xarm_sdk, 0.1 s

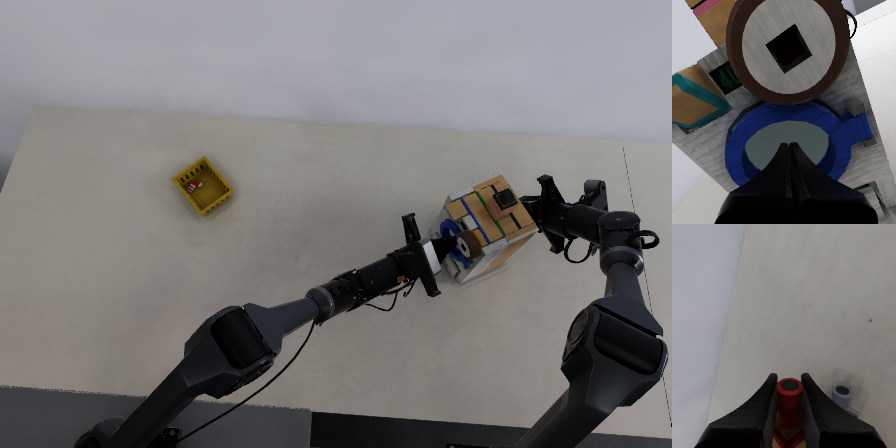R 508 -407 81, 61 36 -71, -60 -37 -71, 17. L 408 -243 108, 50 -85 -14, -78 -38 -50, 0. Camera 71 -36 966, 39 2 -92, 6 -100 0
right.set_servo_cartesian([507.5, -407.1, 81.1, -135.1, -0.4, -58.9])
right.set_gripper_position(146)
left.set_servo_cartesian([407.8, -243.4, 108.4, -105.3, -58.7, -136.2])
left.set_gripper_position(0)

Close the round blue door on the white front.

right.set_servo_cartesian([507.3, -405.0, 80.0, -135.0, -0.4, -58.7])
right.set_gripper_position(0)
left.set_servo_cartesian([408.0, -244.7, 106.5, -105.6, -58.8, -136.0])
